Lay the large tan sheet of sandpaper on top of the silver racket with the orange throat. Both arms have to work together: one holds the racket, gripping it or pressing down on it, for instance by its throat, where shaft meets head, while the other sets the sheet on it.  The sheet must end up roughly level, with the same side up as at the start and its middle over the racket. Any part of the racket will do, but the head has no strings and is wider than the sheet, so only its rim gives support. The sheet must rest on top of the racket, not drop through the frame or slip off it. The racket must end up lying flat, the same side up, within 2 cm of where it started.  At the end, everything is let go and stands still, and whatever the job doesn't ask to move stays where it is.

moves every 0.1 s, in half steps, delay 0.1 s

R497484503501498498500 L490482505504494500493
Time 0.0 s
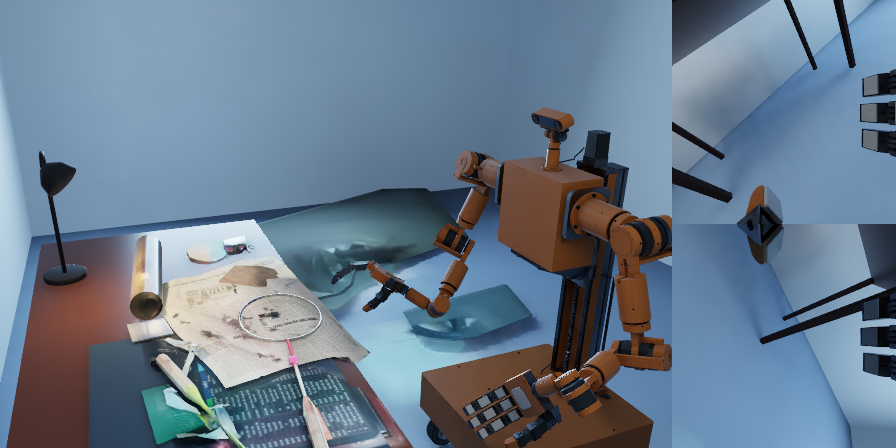C520 R522787820453581465551493414114e630746860 L615796631424525440439504579121e705744653 E500523

R494472510503498497500 L478462513513490499493
R488452515507496494500 L459434518522484500500
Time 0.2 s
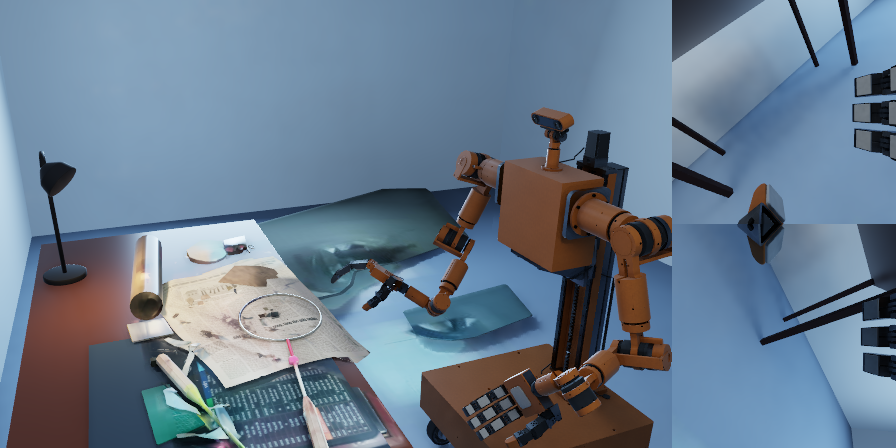C520 R522784819453581465551492415114e631745863 L614795631426527438437504577114e704744653 E500523

R484434518507496492500 L446410524529476498500
R481416521510494491500 L431388527532472500500
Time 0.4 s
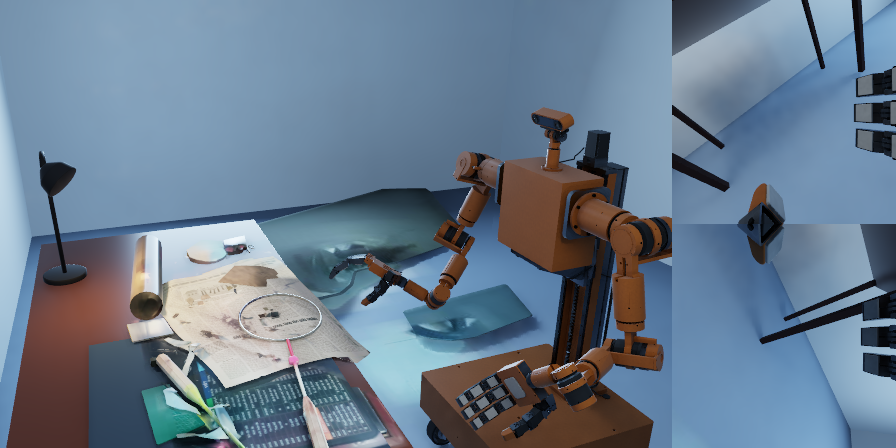C520 R520778820456583466552493415114e632744870 L610787633432533435430498572115e697743655 E500523

R480408522511492489500 L424376530537470499500
R480404522508490490500 L421372531539468500500
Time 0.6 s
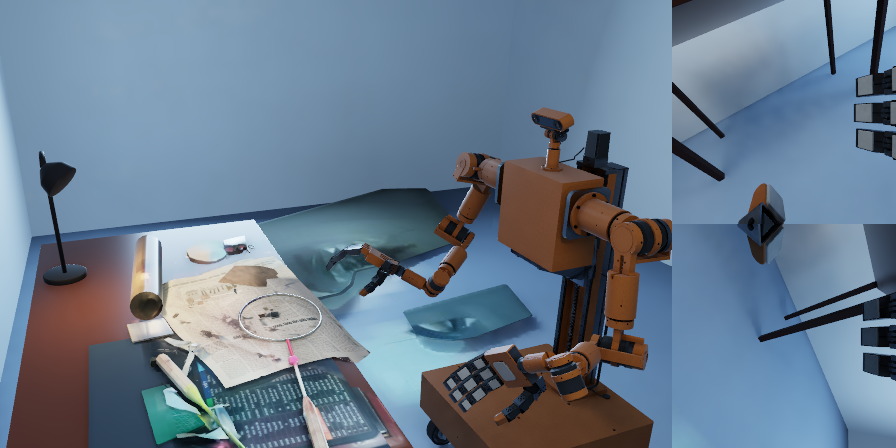C520 R518768822459586468554495416114e633742878 L603775635441543432422491562115e687741657 E500523

R480406522508492490500 L421370531539468500500
R479404520511492489500 L421370531537468499500
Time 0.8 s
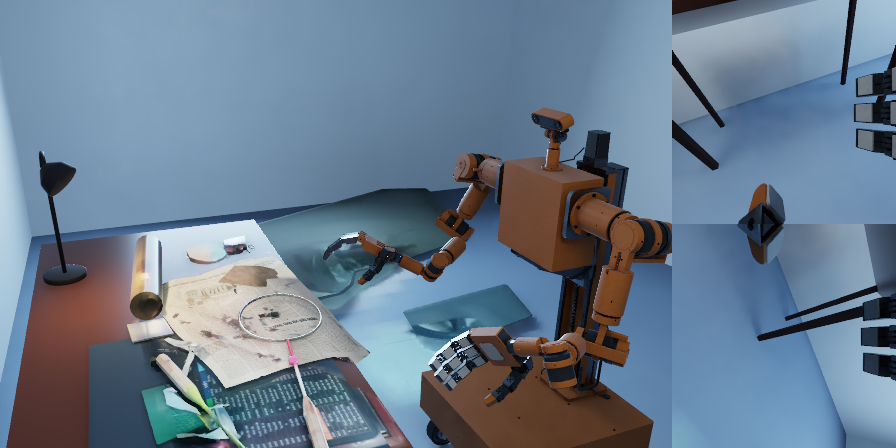C520 R516757824463588470556495418114e634740886 L595762638450553431415484549115e675737661 E500523

R480404518509492488500 L421370531537468499500e417450525
R480406518509492488500 L422370529537468499500e427448523
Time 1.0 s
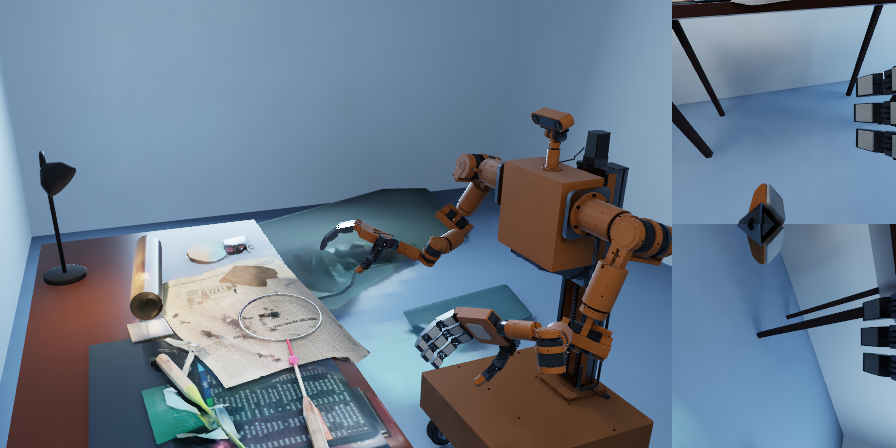C520 R514746827467591473558497419114e633737891 L587748641460563433409479535115e665731664 E500523

R481406516509490488500 L422370529536468501500
R480404513509490488500 L420372529536466501500
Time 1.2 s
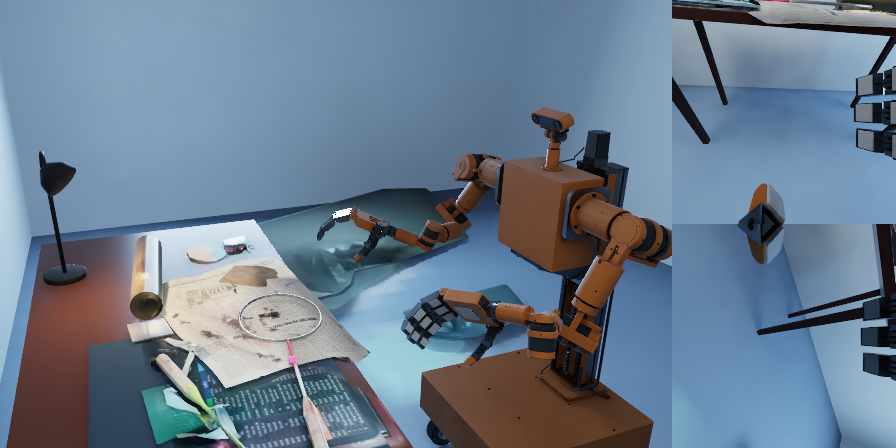C520 R511736829472593476560497420114e631734896 L579734643469572438405476520115e657726666 E500523

R479406515509492488500 L420376529537466499500
R474404516507490488500 L414384527537468498500e457448515
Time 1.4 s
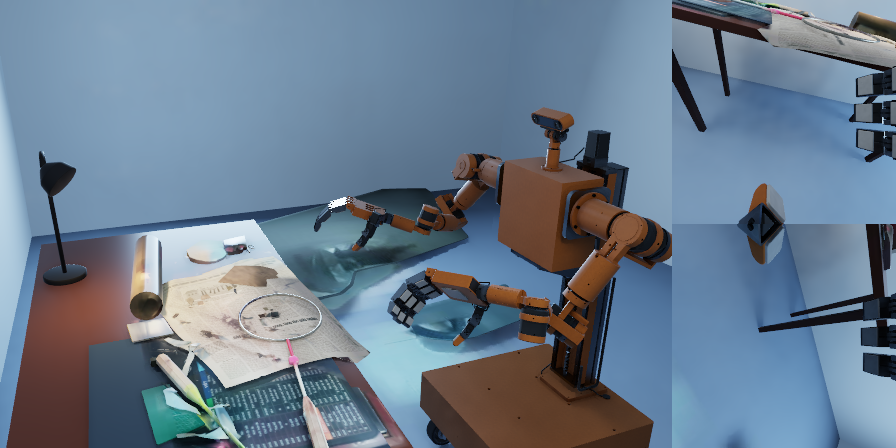C520 R509726831477595479562498422114e626731900 L570721646477580445403475504115e650719670 E500523

R471406512507490488500 L407390524537468498500e467456507
R471408514510490487500 L398398518535466499500
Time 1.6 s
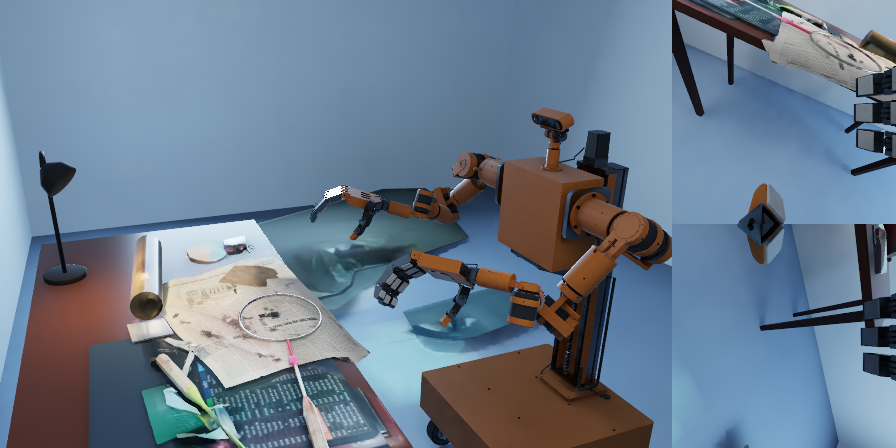C520 R506715833482597481565498424114e619726904 L561708649485588454404477487115e645713673 E500523

R470404516510490487500 L393406520535468499500
R470404516510490487500 L387414520537468499500e468444515
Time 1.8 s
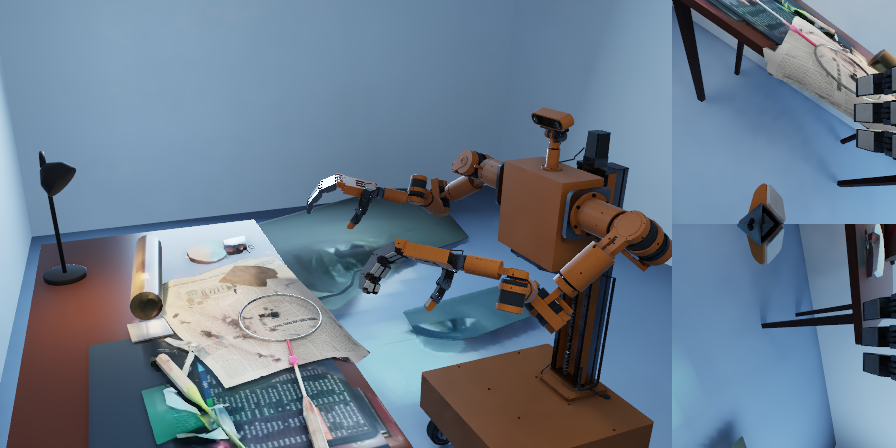C520 R503705834487598485567498426114e609719907 L550698650491593464406480472115e641707675 E500523

R471404514510490487500 L383418519537468498500e474448505
R466420517509490488500e435452496 L392438513531472497500
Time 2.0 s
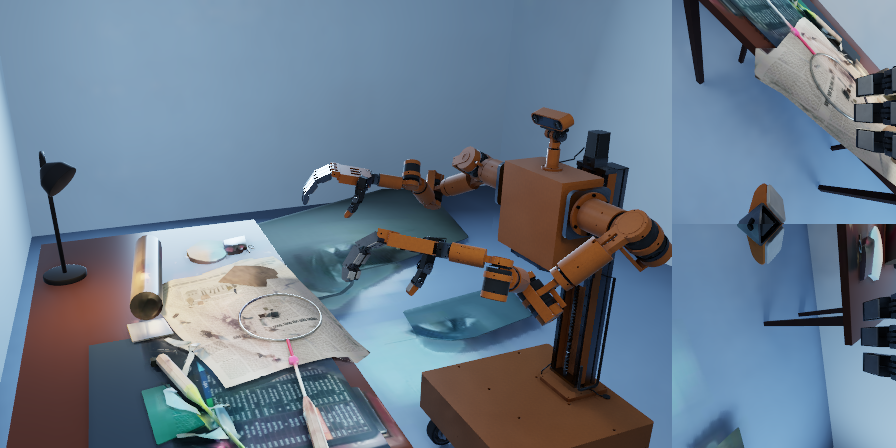C520 R500694836492599489570498429114e600712909 L537690652496597477410486458115e638701677 E500523

R463436513509490488500 L402452509526476499500
R468454509506492490500 L423464511522482500500e485468488
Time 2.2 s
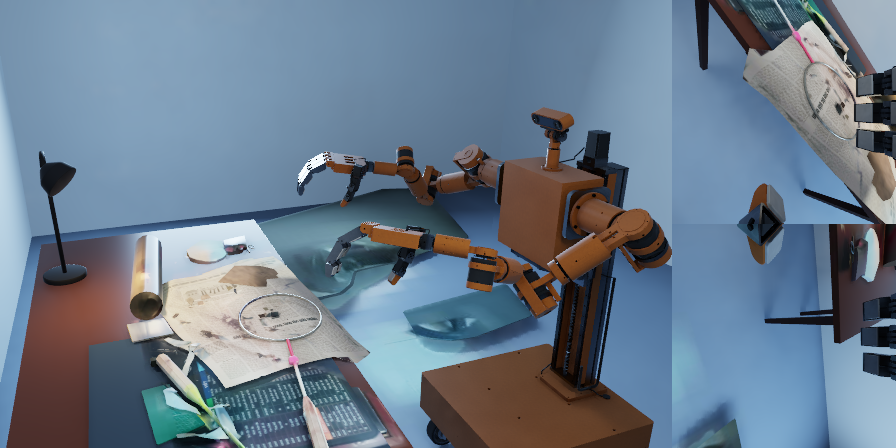C520 R496686838496600493572498431114e593707908 L526684652498599487416492447115e635695677 E500523

R474464507506494491500 L440472511518488498500e492482476
R483478504505494493500 L461482506511492500500
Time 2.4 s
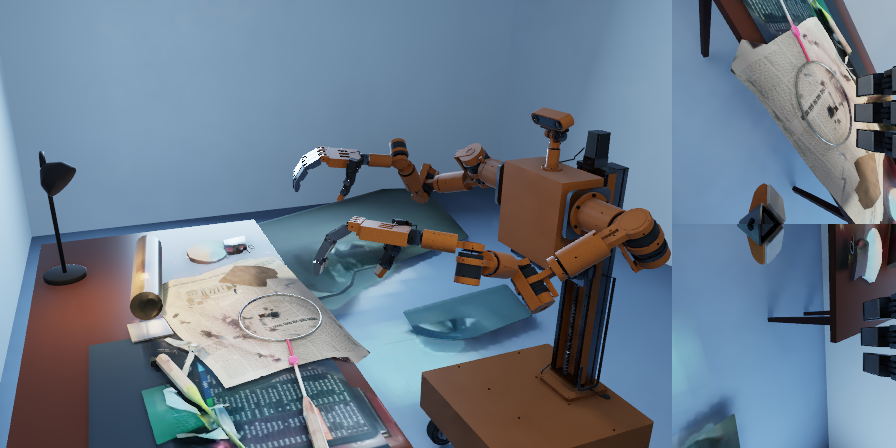C520 R492681839500600495574497433114e589704907 L518681653500600495419497442115e633691676 E500523

R490484505 L474488507506494500500
R495494502 L487494510e500502485
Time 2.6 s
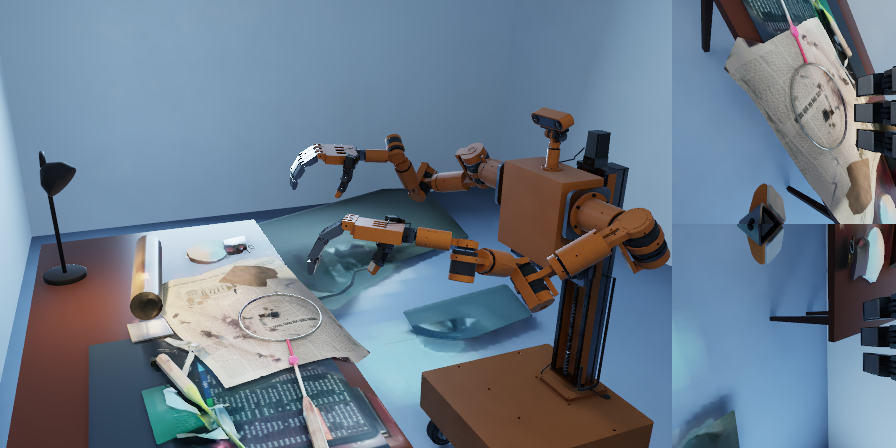C520 R491679839502600496575496434114e586702905 L515679652500600498421498439115e633690675 E500523

L497498507e502510484
R500504504 L500502506
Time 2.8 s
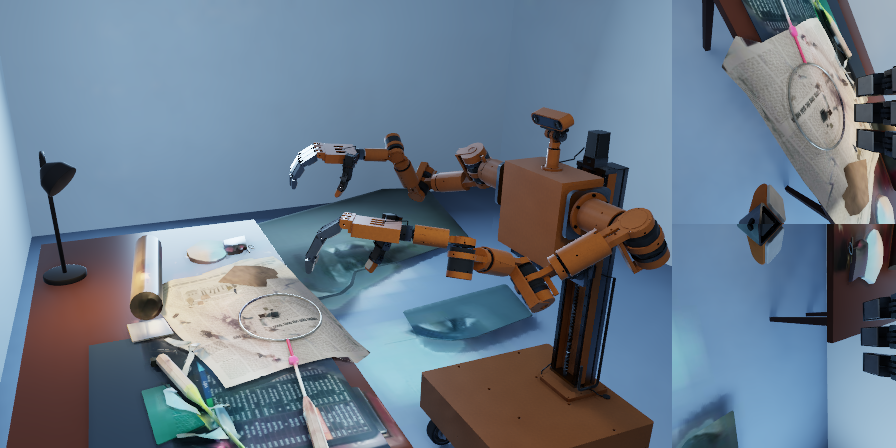C520 R490678839502600496575496434114e586702905 L514678653500600498422499438115e633690674 E500523

R500504504 L500502506
R501504503 L499500508
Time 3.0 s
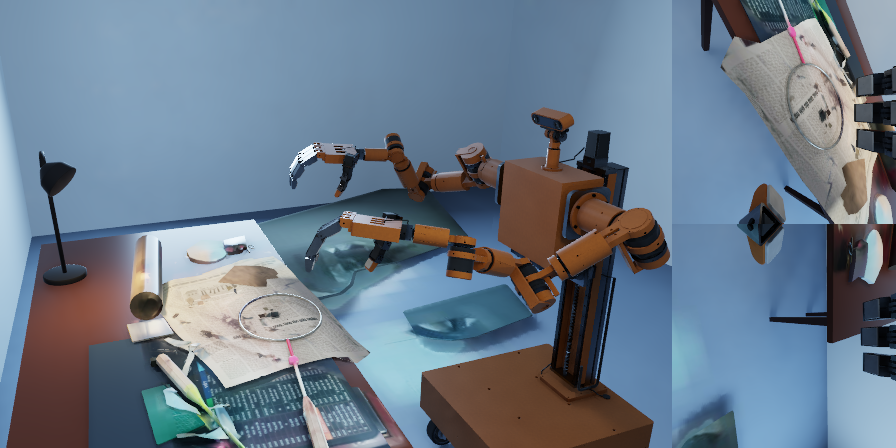C520 R490678839502600496575496434114e586702905 L514677653499600498421498438115e633690673 E500523

L499500508
L500502504
hold
E415562
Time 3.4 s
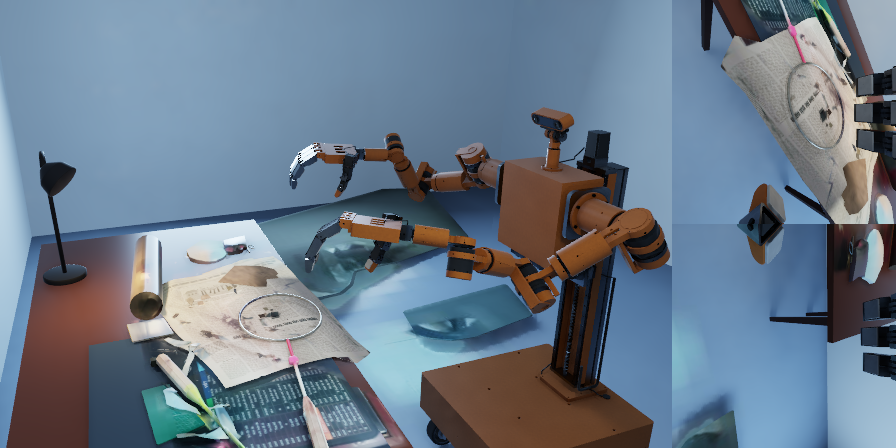C520 R490678839502600496575496434114e586702905 L514678653500600499421499438115e633690673 E498525

E415562
E462521
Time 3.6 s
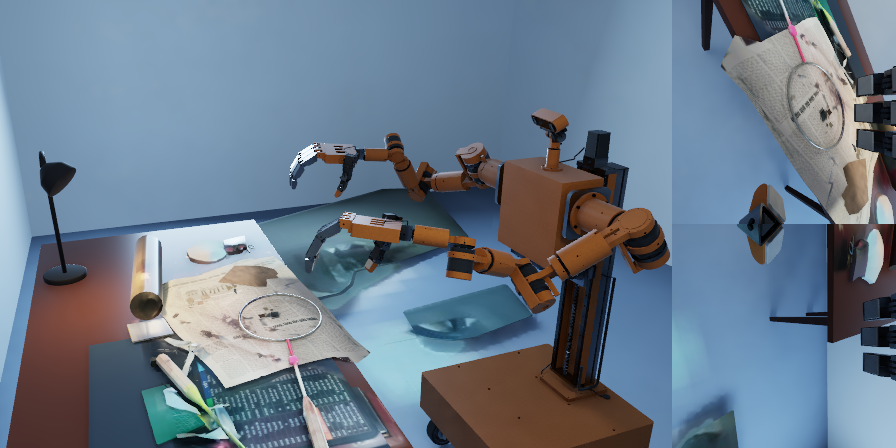C520 R490678839502600496575496434114e586702905 L514678653500600499421499438115e633690673 E489532

E494501
hold
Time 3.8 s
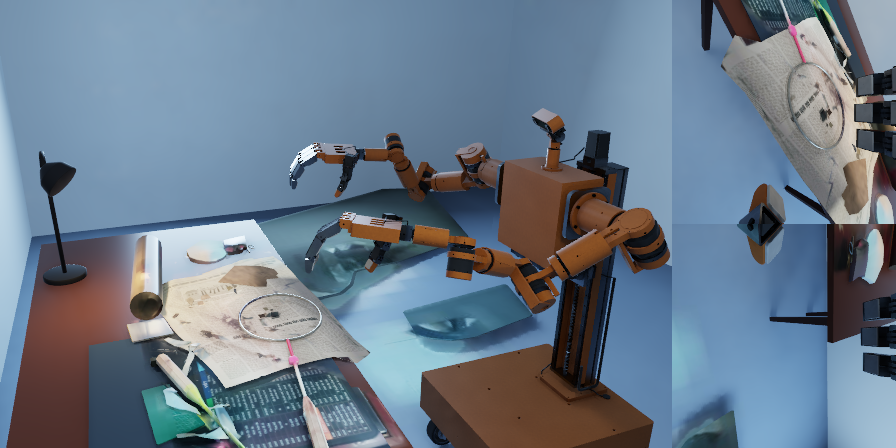C520 R490678839502600496575496434114e586702905 L514678653500600499421499438115e633690673 E483535

B505502503
B509504505
B513506506
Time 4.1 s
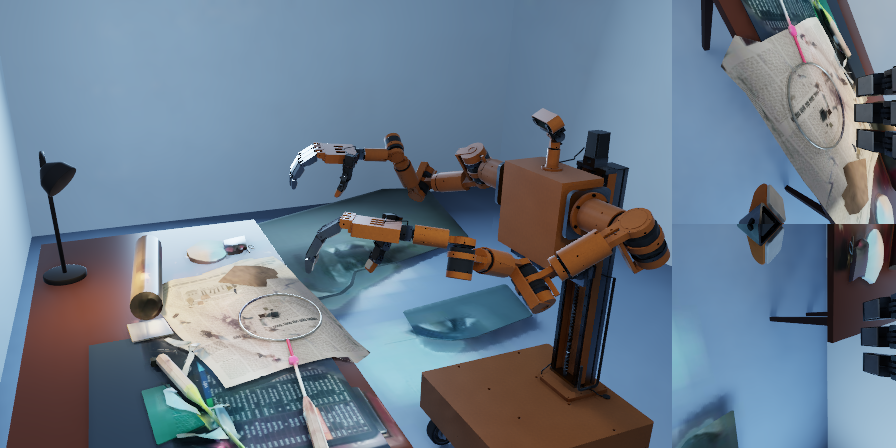C520 R490678839502600496575496434114e585702905 L514678653500600499421499438115e633690673 E483535

B517508508
B518509509
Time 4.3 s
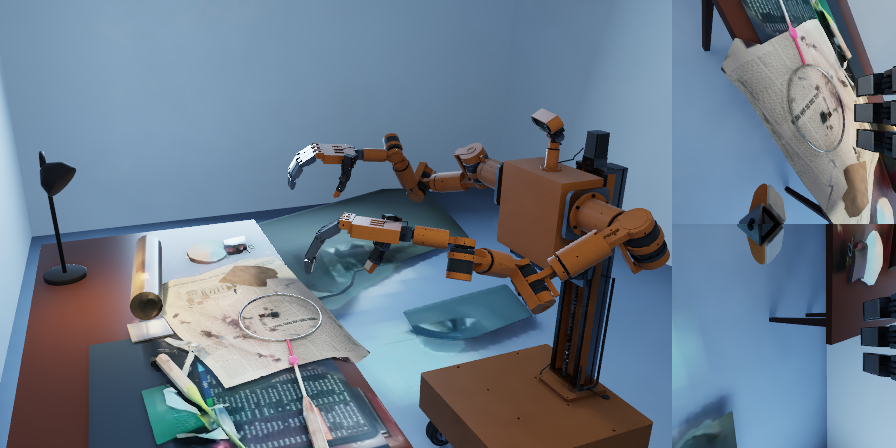C520 R489678837502600496576496435114e584702904 L513678651500600499422499438115e632690672 E483535

B518509509
B518509509
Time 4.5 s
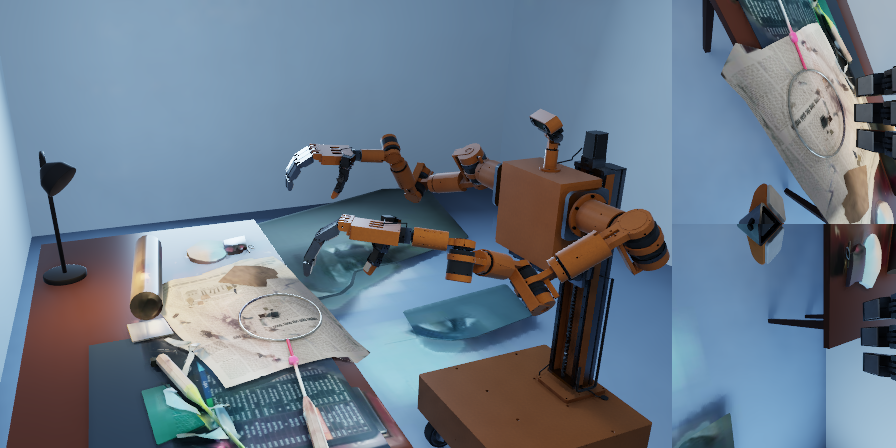C520 R486678834502600496576496435114e581702901 L512678648500600499422499437115e631690669 E483535

B518509509
B518509510
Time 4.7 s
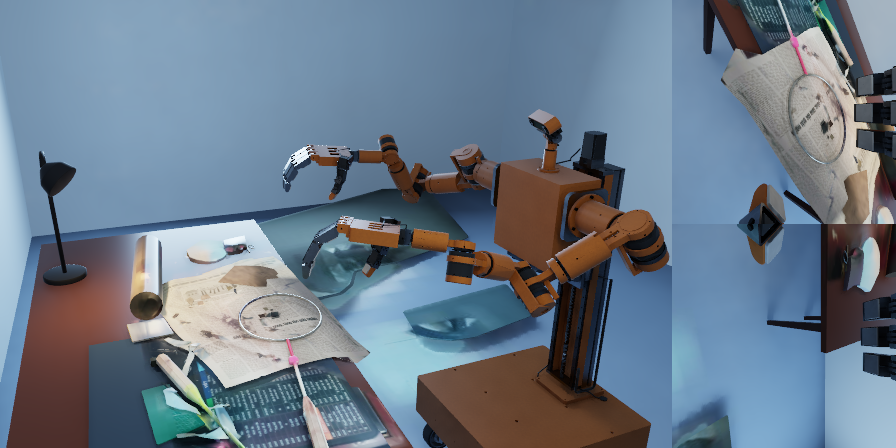C520 R484678830502600496577496436114e578702898 L512678645500600499423499437115e630690667 E483535

B518509509
B518510509
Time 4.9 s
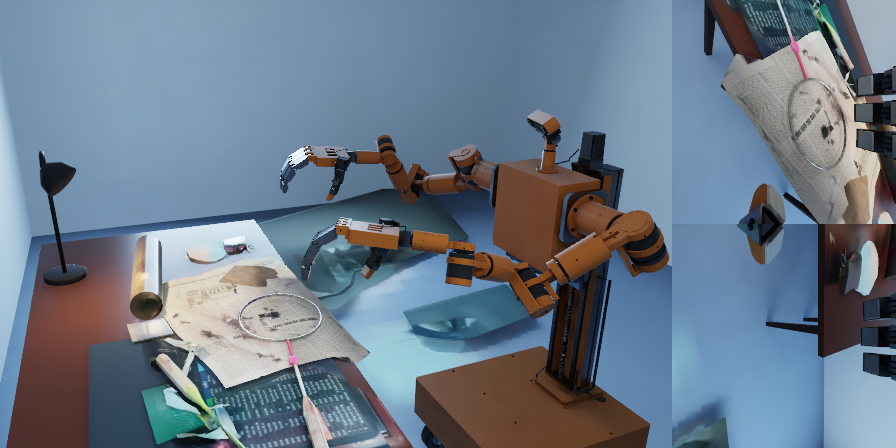C520 R482678827502600496577496436114e575702896 L511678641500600499423499436115e629690665 E483535

B518510510
B518510510
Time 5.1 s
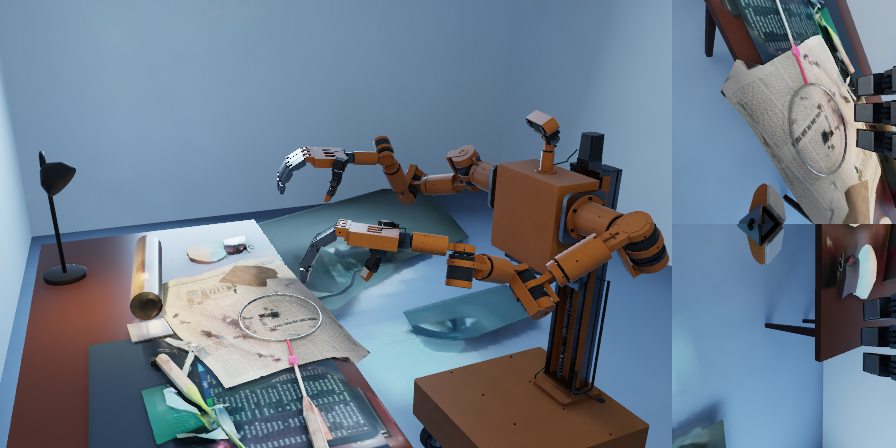C520 R480678823502600496578496437114e573702893 L510678638500600499424499435115e629690663 E483535

B518509509
B518509510
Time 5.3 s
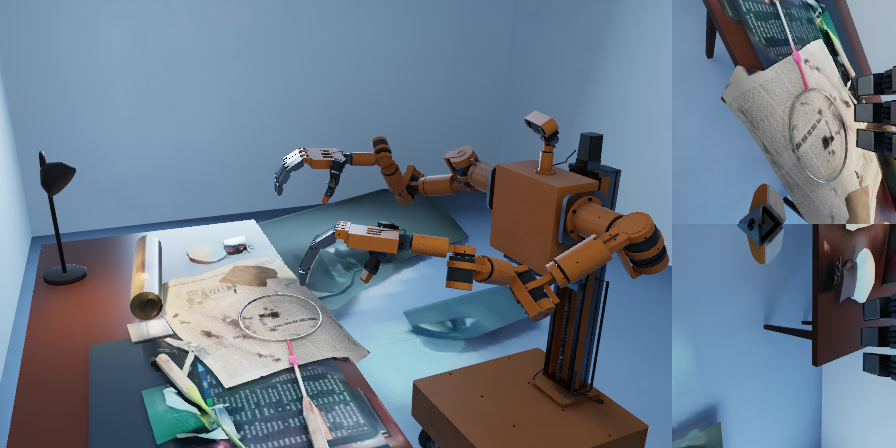C520 R478678820502600496578496438114e570702890 L510678635500600499424499435115e628690660 E483535

B518509509
B518509509
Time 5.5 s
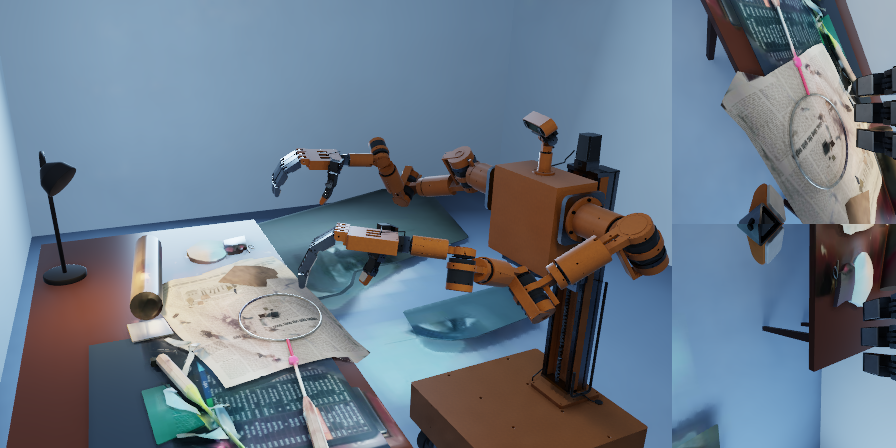C520 R476678816502600497579496438114e567702887 L509678631500600499425499434115e627690658 E483535

B518509510
B518509509
